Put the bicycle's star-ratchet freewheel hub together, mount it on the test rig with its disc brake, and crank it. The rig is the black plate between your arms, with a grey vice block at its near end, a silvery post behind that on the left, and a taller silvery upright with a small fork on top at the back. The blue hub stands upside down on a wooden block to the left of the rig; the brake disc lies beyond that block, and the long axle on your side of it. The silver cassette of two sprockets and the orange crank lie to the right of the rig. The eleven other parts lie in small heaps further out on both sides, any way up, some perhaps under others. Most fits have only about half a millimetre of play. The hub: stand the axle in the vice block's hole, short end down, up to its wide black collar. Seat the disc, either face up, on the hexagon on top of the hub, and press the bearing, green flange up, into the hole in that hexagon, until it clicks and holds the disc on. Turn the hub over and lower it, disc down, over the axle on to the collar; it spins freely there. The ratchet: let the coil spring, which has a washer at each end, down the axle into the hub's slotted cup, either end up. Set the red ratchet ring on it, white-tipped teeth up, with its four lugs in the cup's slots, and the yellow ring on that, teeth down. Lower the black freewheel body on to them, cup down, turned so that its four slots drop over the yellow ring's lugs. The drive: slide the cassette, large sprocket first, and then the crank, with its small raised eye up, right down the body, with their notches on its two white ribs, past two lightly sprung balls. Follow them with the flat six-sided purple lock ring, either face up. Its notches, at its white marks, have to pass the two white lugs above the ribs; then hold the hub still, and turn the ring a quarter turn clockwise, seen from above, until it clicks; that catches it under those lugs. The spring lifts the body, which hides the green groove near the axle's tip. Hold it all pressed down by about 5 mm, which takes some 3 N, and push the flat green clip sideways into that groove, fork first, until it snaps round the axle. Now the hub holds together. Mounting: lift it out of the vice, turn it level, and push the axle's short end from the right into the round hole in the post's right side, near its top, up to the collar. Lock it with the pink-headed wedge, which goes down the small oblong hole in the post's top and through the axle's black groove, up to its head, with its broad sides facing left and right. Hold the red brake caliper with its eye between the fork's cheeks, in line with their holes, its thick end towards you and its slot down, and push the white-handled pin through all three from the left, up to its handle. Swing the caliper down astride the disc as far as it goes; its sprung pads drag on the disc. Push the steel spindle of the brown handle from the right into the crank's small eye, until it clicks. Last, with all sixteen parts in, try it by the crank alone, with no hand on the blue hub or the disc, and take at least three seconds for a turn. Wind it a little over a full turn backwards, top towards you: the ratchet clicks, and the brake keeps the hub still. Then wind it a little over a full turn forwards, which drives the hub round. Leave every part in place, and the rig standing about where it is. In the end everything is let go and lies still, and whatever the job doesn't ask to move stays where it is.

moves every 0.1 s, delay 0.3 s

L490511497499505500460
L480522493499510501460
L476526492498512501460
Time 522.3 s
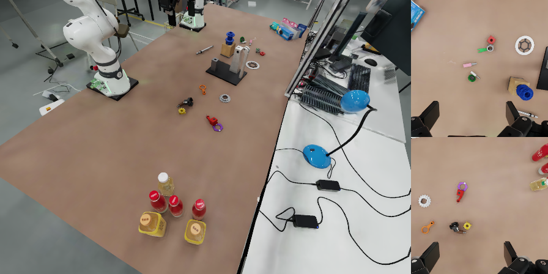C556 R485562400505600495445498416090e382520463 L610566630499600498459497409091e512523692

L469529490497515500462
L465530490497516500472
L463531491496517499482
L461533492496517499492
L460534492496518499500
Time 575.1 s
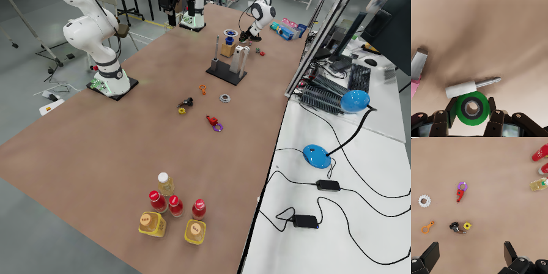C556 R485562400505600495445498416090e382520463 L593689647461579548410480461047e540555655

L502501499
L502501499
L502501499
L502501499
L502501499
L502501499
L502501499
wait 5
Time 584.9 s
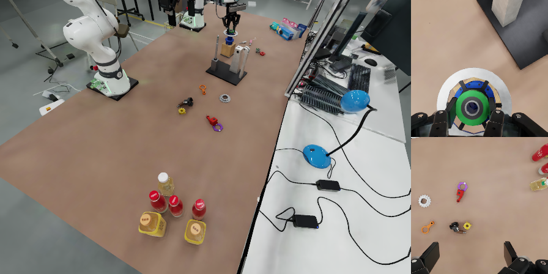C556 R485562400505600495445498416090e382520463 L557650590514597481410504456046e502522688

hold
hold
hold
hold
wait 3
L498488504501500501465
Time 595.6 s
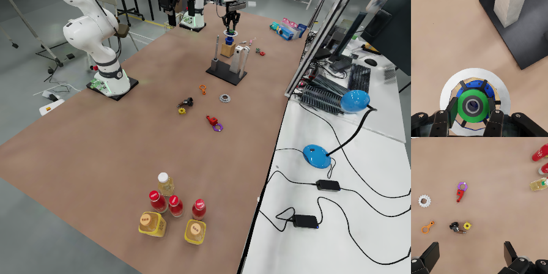C556 R485562400505600495445498416090e382520463 L557648589516597484411507455046e501521689

L499512502500500501490
L499511502
L500509501
L500507502
L500507502
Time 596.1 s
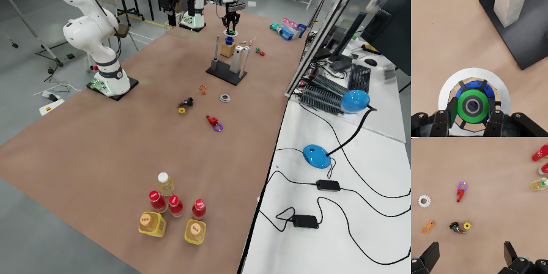C556 R485562400505600495445498416090e382520463 L557649589517597483411507455046e501521688

L499507502
L499507502
L499507502
L499507502
L499507502
L499507502
L499507502
L499507501
L499507501
L500503501
L500500501
L500500501501500501514
L500500501501500501514
L500500501501500501514
L500499500500500500507
L499497499
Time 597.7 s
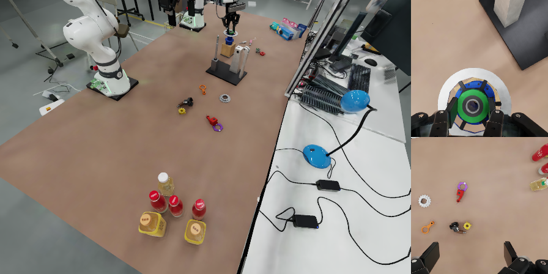C556 R485562400505600495445498416090e382520463 L557649589517597483411507455049e502521688

L499496499
L500496499
L500496499
L500496499
L500496499
L500497499
L496486502501498499500
L493475505502495497500
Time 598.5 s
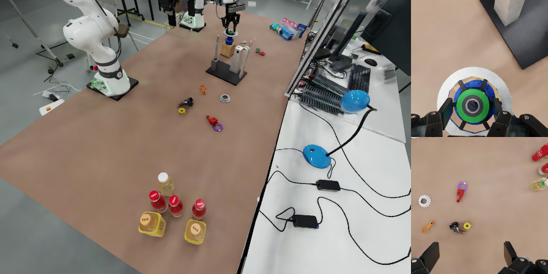C556 R485562400505600495445498416090e382520463 L557650590516597483411507455060e502521688

L487474506504488493505
L484476508505483489505
L481483507506479486500
L481490506505477484500
L481495505504476483500
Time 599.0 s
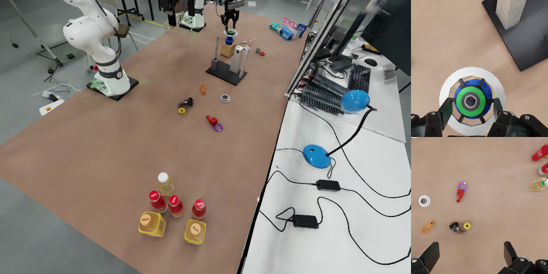C556 R485562400505600495445498416090e382520463 L555644589521597485414511450063e499521691

L483497503503476483500
L484498502503477482500
L484499500502478482500
L483502497501478481500
L481505495500479481500
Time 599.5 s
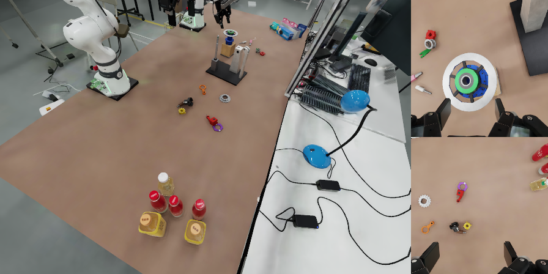C556 R485562400505600495445498416090e382520463 L546640592542591499435528429065e494520692

L480507492499479480500
L480508491499480480500
L482511489499481480500
L484514487498482480500
L490518485498484480500
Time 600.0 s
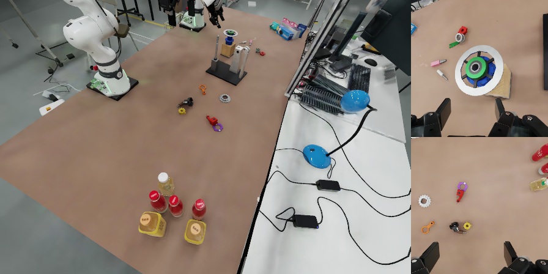C556 R485562400505600495445498416090e382520463 L538639594560579513465540415065e493522686

L495521484497485480500
L501522483497486480500
L504523483497486480500
L507521484497488481500
L509520484497489481500
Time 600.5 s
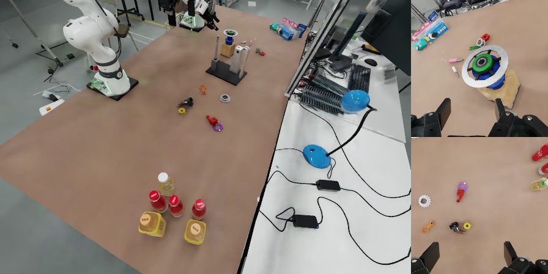C556 R485562400505600495445498416090e382520463 L533642592574563524494542409065e496527670

L510518485497490481500
L511517486497490482500
L510516487497491482500
L510514487497492482500
L510513487498493482500
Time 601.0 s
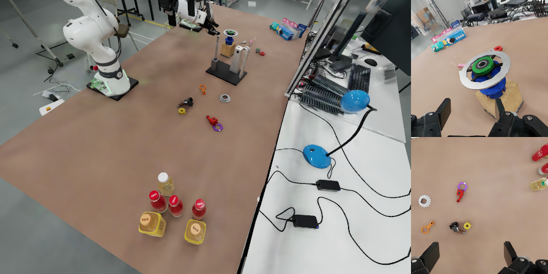C556 R485562400505600495445498416090e382520463 L535648590581548534517536408065e498536654

L510513487498494483500
L509513488498495483500
L509512488497495483500
L509511489497495483500
L509511489497496483500
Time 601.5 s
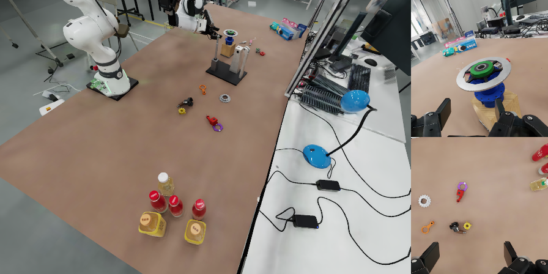C556 R485562400505600495445498416090e382520463 L538652588585534541532528410065e497546643

L509510489497496483500
L509510489498497482500
L509510490498497482500
L509510490498497482500
L509509491497497482500
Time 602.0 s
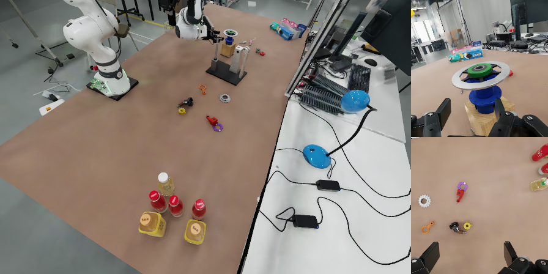C556 R485562400505600495445498416090e382520463 L541655586586522545542518411065e495555636

L510508492497498482500
L507506492498499486500
L507504494499500489500
L507502495500500491500
L508500496500500492500e486513494
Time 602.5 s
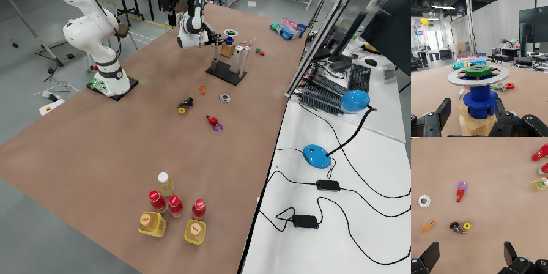C556 R485562400505600495445498416090e382520463 L545658586587509549548507413065e493564630

L509499497500501492500e486512495
L508500498500501493500
L503503498499501495500
L501505498499501496500
L500505497499501497500
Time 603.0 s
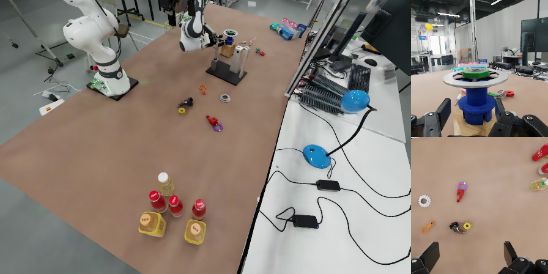C556 R485562400505600495445498416090e382520463 L548658586587503550550503413065e492568628

L500505497
L500505497
L500505497
L500505497
L499504498
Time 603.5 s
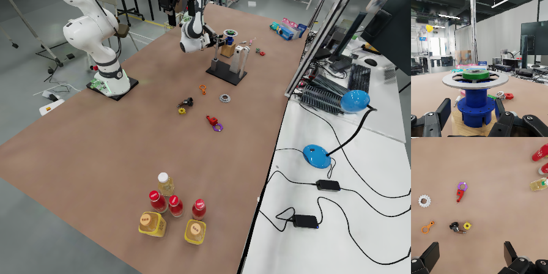C556 R485562400505600495445498416090e382520463 L549658586587501550550501413065e491569628

L499503499
hold
hold
hold
hold
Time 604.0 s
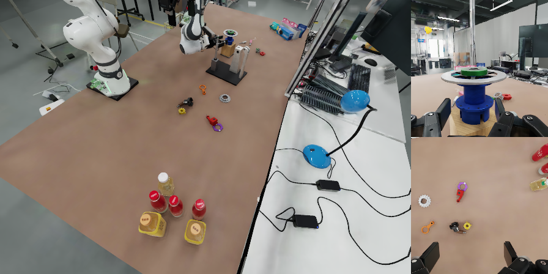C556 R485562400505600495445498416090e382520463 L548659585587499549549500413065e490570627

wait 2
L508497506
L515496510
L516496510
L518496512
L517495512
L515494512e501485506
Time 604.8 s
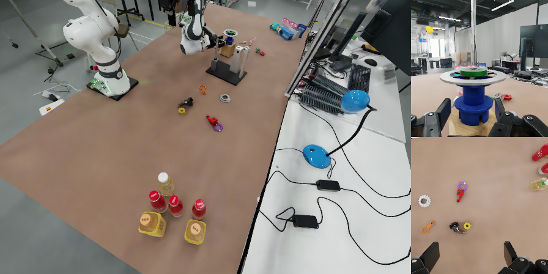C556 R485562400505600495445498416090e382520463 L550659585587499550550499413065e490571627

L514493511e499485506
L512493510
L509493510
L507494509
L507495509
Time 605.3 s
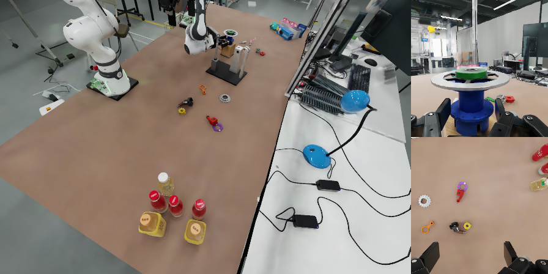C556 R485562400505600495445498416090e382520463 L556660588586500551551500414065e492569628

L507495509
L505495508e495490505
L504495506e495491504
L502495505
L499495505
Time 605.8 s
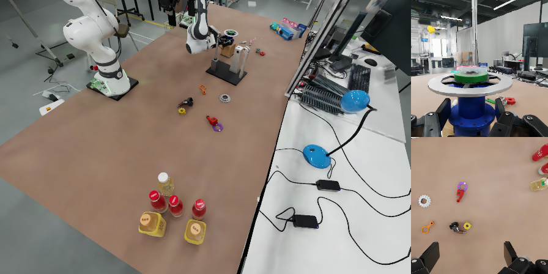C556 R485562400505600495445498416090e382520463 L558659590586500551551500414065e492568628

L498495506501501500460
L498495506501501500460
L499495505501501500460
L500496503500500500460
L500497502500500500460
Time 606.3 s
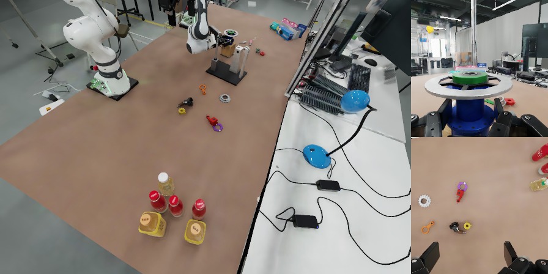C556 R485562400505600495445498416090e382520463 L559659590587499550550500413057e491567629

L500497501500500500462
L500498501500500500462
L500498501500500499462
L500498500
L500498499
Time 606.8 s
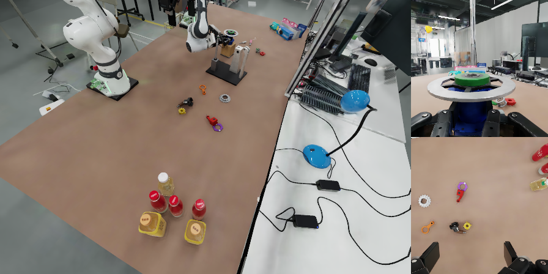C556 R485562400505600495445498416090e382520463 L559659591587500549549500413039e491566629

L500498499
L500498499
L500498499
L500498499
L500498499
L500498499
L500498499
L500498499
L500498499
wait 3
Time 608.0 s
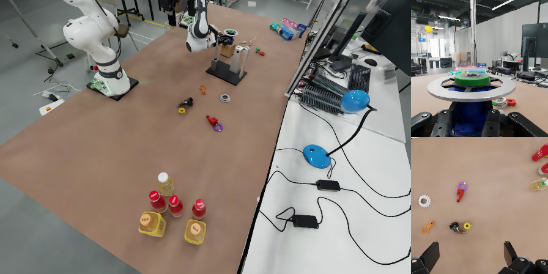C556 R485562400505600495445498416090e382520463 L559658592587500549549500413039e491565630

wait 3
L500485498502500502490
L500471497505501503490
L499465495512503507490
L498464494518504511490
L496468494522506513490
L495472495525506514490
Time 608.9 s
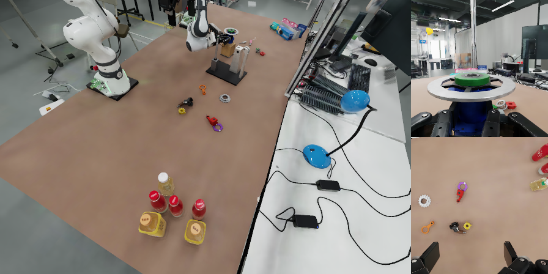C556 R485562400505600495445498416090e382520463 L559655591587499550550502413039e491564630

L494475494526507514490
L493476493527507514490
L493476492527507514490
L493476492527507513490
L494476491527507513490
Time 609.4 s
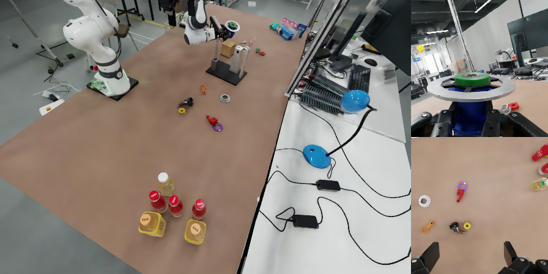C556 R485562400505600495445498416090e382520463 L557643586589499545543530415039e490557634

L494476491527507513490
L494476490528507512490
L494476490528507512490
L494476490528507511490
L493477490528507511490
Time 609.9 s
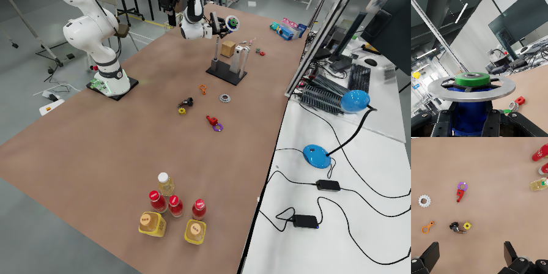C556 R485562400505600495445498416090e382520463 L555635581592499538530561427039e489552638

L493477490528507510490
L493478490528507509490
L494478490527507509490
L494479491527507508490
L495480491526506508490
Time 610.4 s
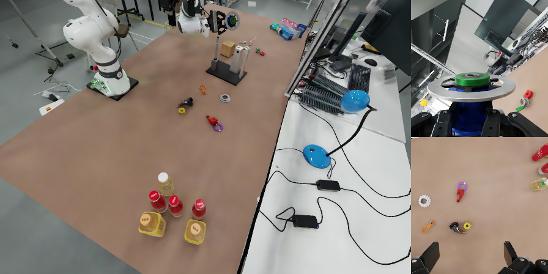C556 R485562400505600495445498416090e382520463 L552626576595500532517584449039e489548641

L495481490526506508490
L494482490525506507490
L494482489525507507490
L494483488525507507490
L494484488525507507490
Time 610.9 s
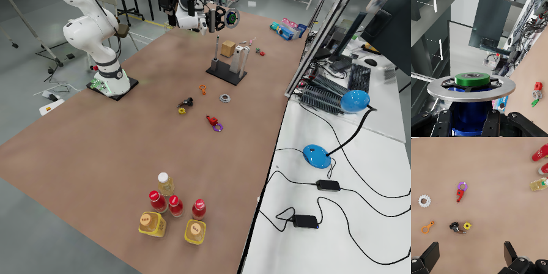C556 R485562400505600495445498416090e382520463 L550619572597499526507597476039e488544644

L493485486525507507490
L493486485526507507490
L492486482527508507490
L492487479528508507490
L491488476529508506490
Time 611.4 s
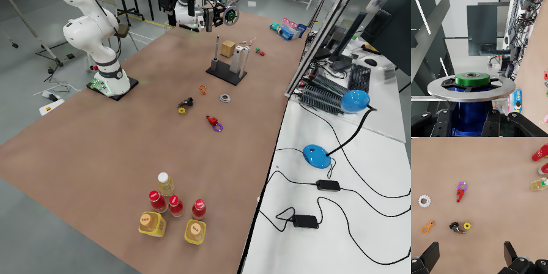C556 R485562400505600495445498416090e382520463 L547612567598499521500600504039e488542647

L491489474529508506490
L490492472529508506490
L489494470530508506490
L489496469530508506490
L489498468530508505490
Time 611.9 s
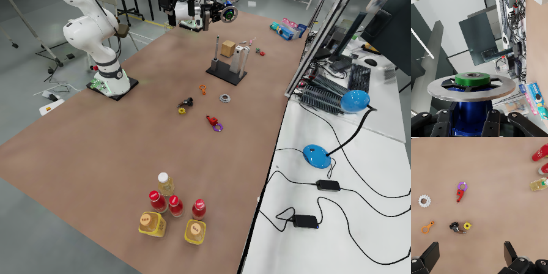C556 R485562400505600495445498416090e382520463 L544606562599498514497593536039e487540649

L489502467530507505490
L488505466530507504490
L488509465531507503490
L488512464531507502490
L488514464531507502490
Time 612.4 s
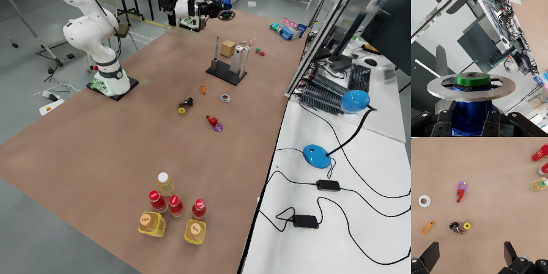C556 R485562400505600495445498416090e382520463 L539602554600499506497575566039e486541648

L488515464530507502490
L488515465529507501490
L489515466529507501490
L490515467528507501490
L490516468527506501490
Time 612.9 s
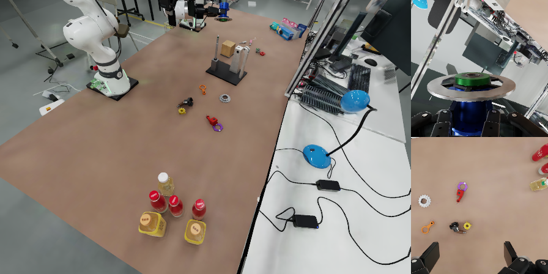C556 R485562400505600495445498416090e382520463 L535604545600499499501549587039e485543646

L491517470525506500490
L491518472524506500490
L493521475522506500490
L495521479520505500490
L497518482516504500490
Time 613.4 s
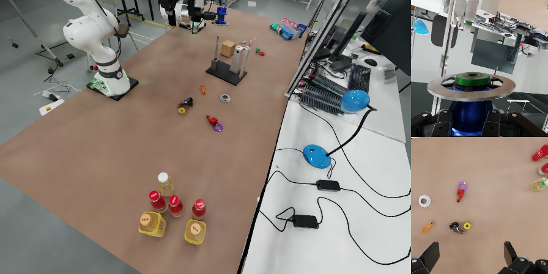C556 R485562400505600495445498416090e382520463 L531607538600499493507520598039e484547643

L498517485511503500490
L499517487507503501490
L499517488505503501490
L499518488505502501490
L499517488504502501490
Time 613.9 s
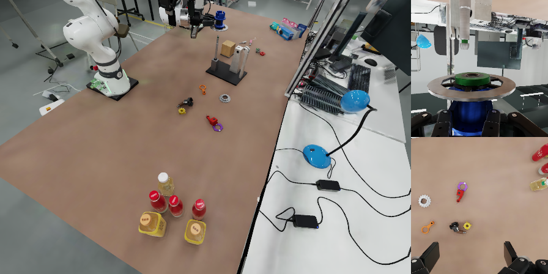C556 R485562400505600495445498416090e382520463 L530611535599499490510504599039e483549641

L499515488504502501490
L499512489504502501490
L499510489503502501490
L499508490503502501490
L499507490503502501490
